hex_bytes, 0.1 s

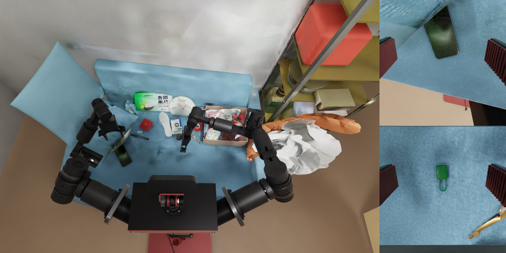R -28 1413 581, -17 98 3, 5 -3 100, 86. L -445 1270 571, -3 100 -6, 97 5 25, 86. Camera 1491, 2 89 46, 100 -2 0

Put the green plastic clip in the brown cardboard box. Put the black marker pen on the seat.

8008008008008008000008028AF86D84F803717000
